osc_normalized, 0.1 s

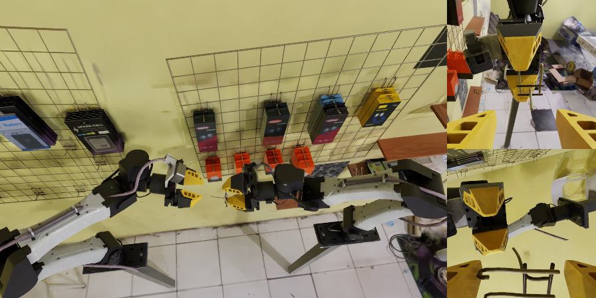R 100 3 418, 9 99 -14, -21 -12 -97, 63. L 111 87 448, -16 -97 -20, -97 13 19, 46. Camera -192 29 1144, 52 -3 -85, -10 -99 -2

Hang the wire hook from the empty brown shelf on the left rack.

[-0.002, -0.001, -0.002, 0.000, 0.002, 0.003, 0.53, 0.003, 0.005, 0.011, -0.004, -0.012, 0.000, 0.03]
